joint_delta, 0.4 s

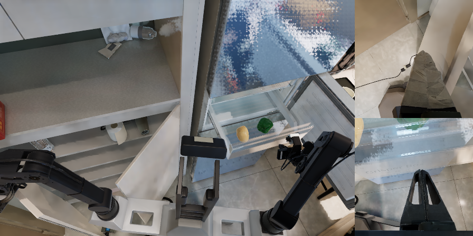R joints -31 132 -15 -74 33 -28, 341 -429 150, 79 16 -59, 19 -98 0, 0. L joints 98 107 -49 6 -9 17, -13 684 257, 9 49 -87, 98 -21 -2, 0. Camera -172 42 1098, 56 4 -83, 8 -100 1

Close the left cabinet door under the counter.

L371437606443485488500
